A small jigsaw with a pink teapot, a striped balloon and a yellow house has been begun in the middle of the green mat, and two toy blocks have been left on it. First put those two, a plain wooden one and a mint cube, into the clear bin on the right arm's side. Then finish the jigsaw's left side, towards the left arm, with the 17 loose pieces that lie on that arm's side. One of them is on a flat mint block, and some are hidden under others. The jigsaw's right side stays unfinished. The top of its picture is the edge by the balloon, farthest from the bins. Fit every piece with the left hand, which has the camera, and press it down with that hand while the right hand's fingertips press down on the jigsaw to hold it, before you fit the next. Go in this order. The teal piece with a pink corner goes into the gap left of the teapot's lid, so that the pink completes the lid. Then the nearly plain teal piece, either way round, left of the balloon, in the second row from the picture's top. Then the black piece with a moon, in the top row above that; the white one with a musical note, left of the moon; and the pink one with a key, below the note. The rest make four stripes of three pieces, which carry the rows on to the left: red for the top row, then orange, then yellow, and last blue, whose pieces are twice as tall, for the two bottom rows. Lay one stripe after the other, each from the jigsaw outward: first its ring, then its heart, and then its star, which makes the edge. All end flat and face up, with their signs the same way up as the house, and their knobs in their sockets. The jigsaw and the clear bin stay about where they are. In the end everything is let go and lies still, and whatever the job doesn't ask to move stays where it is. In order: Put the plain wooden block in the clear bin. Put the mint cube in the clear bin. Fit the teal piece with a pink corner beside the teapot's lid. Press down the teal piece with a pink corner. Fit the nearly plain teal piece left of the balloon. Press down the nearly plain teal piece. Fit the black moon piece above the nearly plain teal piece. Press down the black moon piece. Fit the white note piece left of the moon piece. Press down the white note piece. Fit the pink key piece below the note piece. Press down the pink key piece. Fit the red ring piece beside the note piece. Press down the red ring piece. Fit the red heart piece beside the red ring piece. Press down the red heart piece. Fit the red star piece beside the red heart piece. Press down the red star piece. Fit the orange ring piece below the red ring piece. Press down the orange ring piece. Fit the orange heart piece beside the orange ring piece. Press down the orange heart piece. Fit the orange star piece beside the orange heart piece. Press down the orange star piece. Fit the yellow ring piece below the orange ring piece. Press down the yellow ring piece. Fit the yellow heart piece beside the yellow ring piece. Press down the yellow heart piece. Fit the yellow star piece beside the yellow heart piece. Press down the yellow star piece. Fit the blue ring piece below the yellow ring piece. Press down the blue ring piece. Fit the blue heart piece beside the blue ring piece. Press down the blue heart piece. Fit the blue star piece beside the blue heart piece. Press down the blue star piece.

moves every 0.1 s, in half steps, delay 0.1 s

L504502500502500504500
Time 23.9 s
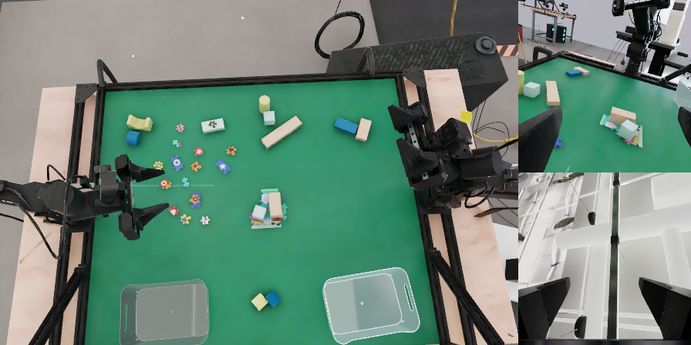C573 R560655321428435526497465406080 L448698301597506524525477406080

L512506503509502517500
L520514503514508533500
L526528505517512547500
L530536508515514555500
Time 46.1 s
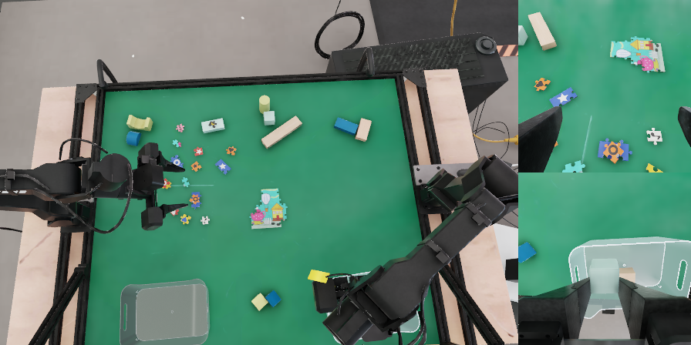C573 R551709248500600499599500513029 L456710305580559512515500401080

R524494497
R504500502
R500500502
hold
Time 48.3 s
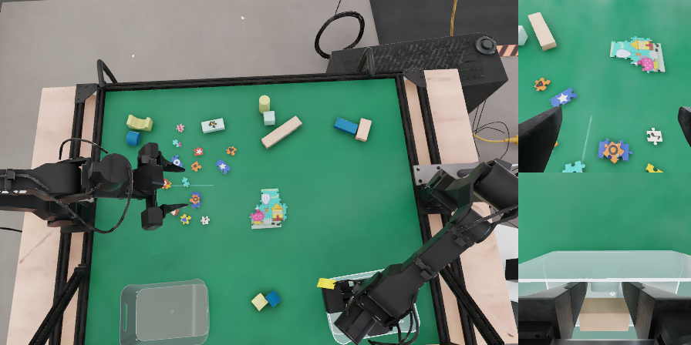C573 R557738247500600500599500516039 L456710305580559512515500401080

hold
R498482500
R500464500
R500428500
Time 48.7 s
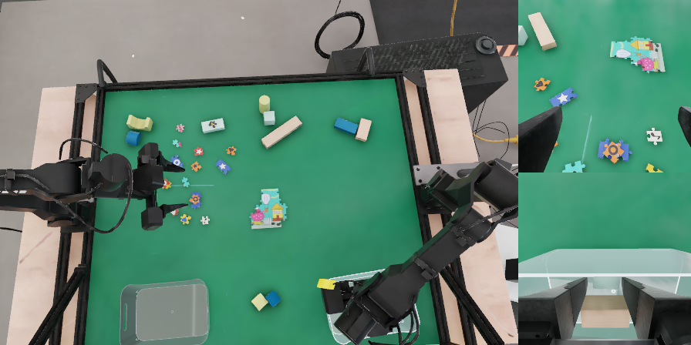C573 R556736247500600499599500516039 L456710305580559512515500401080

R500404500
R500396500498500500461
R502400500500500500461
R500420500500500500474
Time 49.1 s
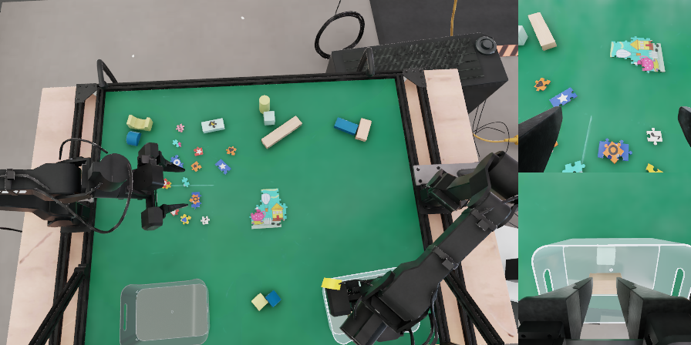C573 R556718247500600499599500515017 L456710305580559512515500401080

R500434500500500502494
R502466500
R500488500
hold
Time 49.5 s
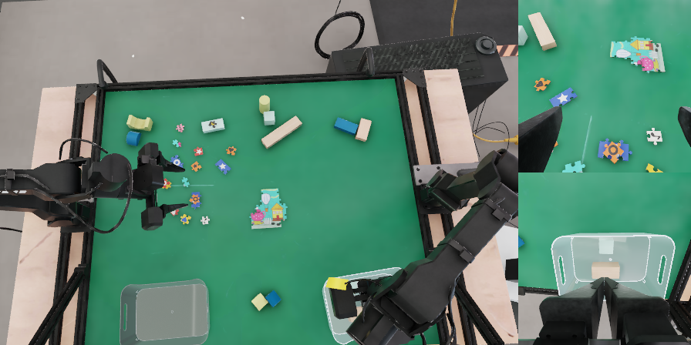C573 R556707247500600499599500516000 L456710305580559512515500401080

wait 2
R498502500
R488506499498506504500
R476512501494514508500
R462516504491522512500
R452520505489528515500
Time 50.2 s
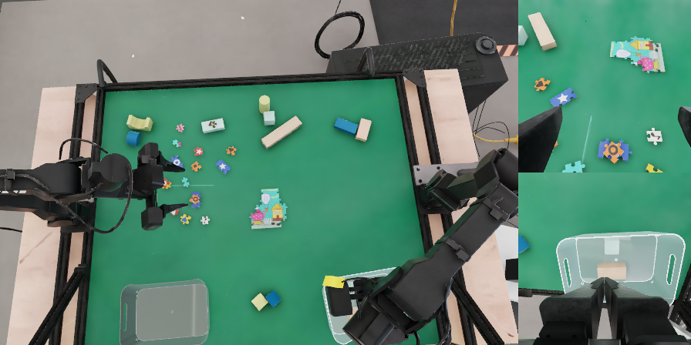C573 R553709247496600497599504510000 L456710305580559512515500401080

R441524509487534519500
R435524512483540521500
R429524516481544523500
R427522522479548525500
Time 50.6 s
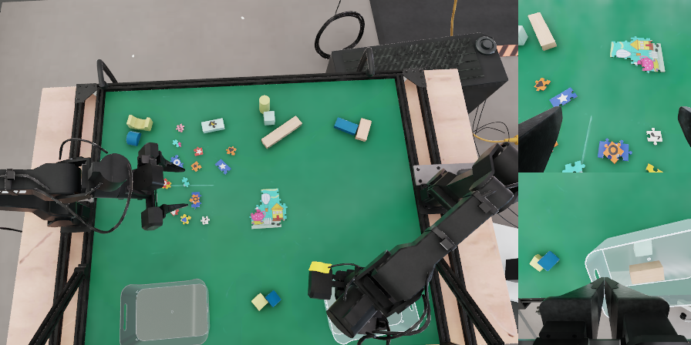C573 R541714249481598490597517484000 L456710305580559512515500401080

R424520528479550525500
R426516534477550527500
R430514540475550527500
R433508546474550529500
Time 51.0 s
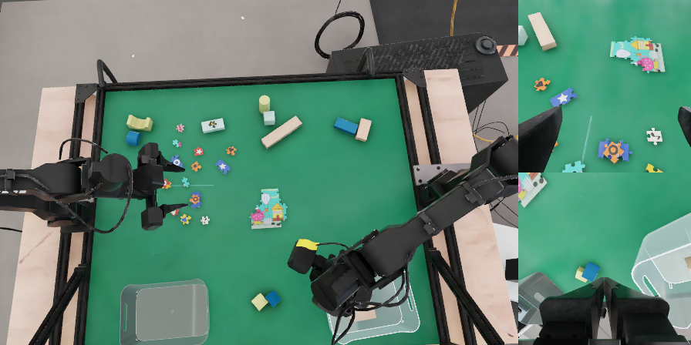C573 R526718254460590486581528449000 L456710305580559512515500401080

R439504551473548527500
R447500551473546527500
R453498552475542525500
R461496552477540525500
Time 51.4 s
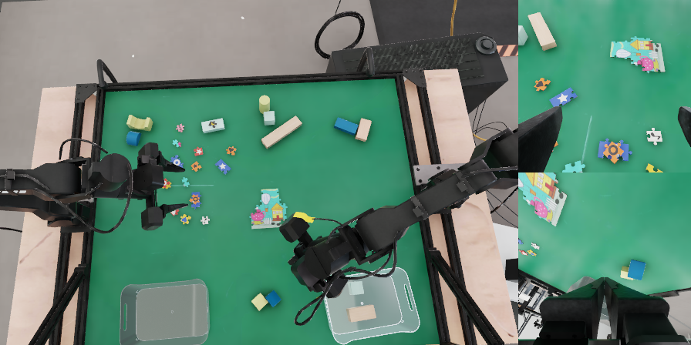C573 R515719264439578487554529421000 L456710305580559512515500401080

R469492548477534523500
R478492543479530519500
R482492535483524515500
R488494527487516511500
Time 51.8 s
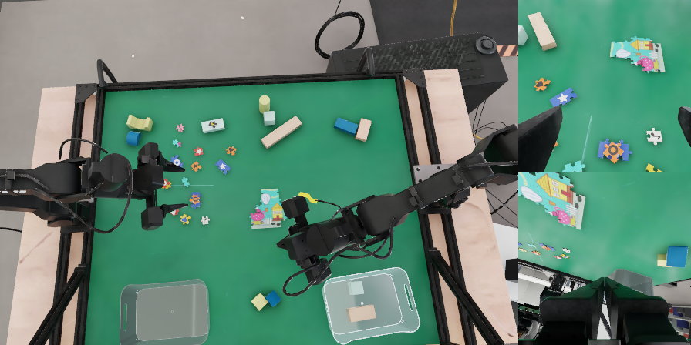C573 R509718274426567492530522407000 L456710305580559512515500401080

R493496516494508508500
R498498506
hold
hold
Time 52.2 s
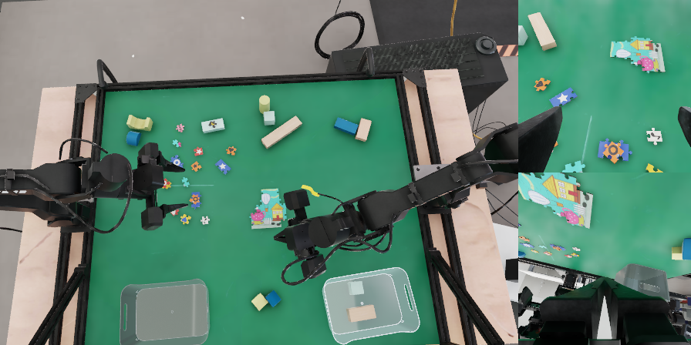C573 R507717277423564494524520405000 L456710305580559512515500401080

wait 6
R498504502
R496512504498504502500
R494522508494508504500
R491536514492510506500
R491542520492512508500
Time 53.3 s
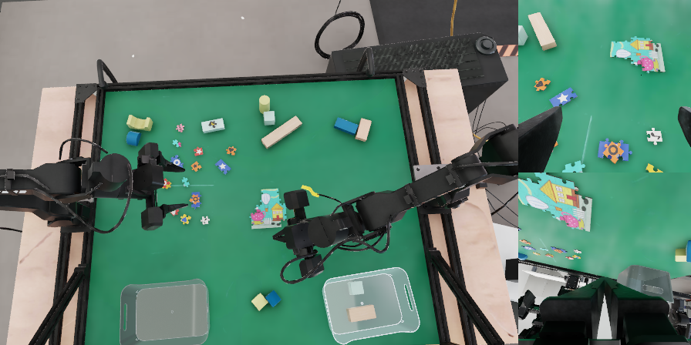C573 R506720278422562495520518404000 L456710305580559512515500401080

R493546526491514510500
R498548530489516511500
R502544530487516513500
R508542532487514511500
